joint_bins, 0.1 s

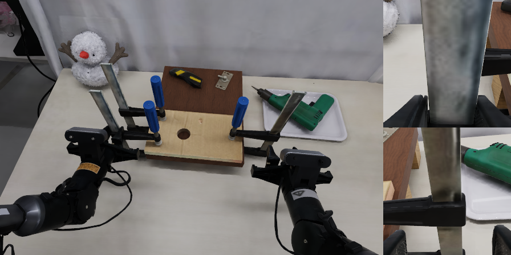R joints 26 86 -22 34 -39 -16, 356 -220 160, 92 4 -40, 3 -100 -3, 49. L joints -33 98 -27 -40 -50 16, 376 194 148, 94 0 -34, 0 -100 1, 29. Camera 90 -34 664, 53 6 -85, 11 -99 0

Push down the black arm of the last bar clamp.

128 128 128 128 128 128 127 128 133 130 132 123 122 73
